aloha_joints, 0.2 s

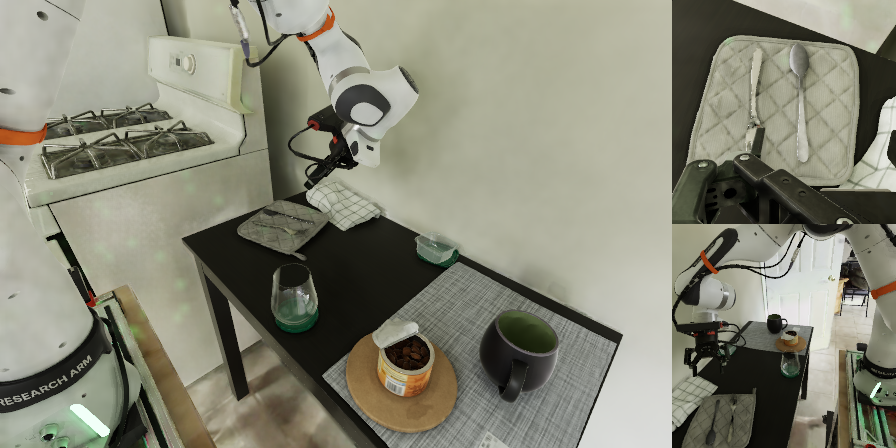R joints -2 32 9 -102 35 115 50, 579 207 149, -27 58 -77, 91 42 0, 87. Camera 94 -430 518, 56 63 -53, 75 -66 1
[-0.030, 0.560, 0.160, -1.775, 0.619, 2.014, 0.864, 1.00]

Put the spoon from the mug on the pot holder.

done
